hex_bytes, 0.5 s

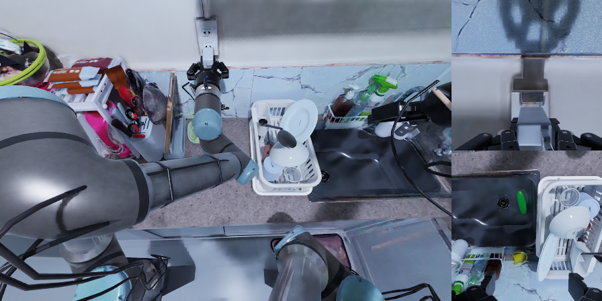R 378 328 284, 4 87 49, -100 2 5, 88. L -70 365 606, -5 0 100, -100 -1 -5, 39. Camera 772, -2 85 53, 100 2 0

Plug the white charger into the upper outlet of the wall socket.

8008008008008008000016237FF841800800800FD7
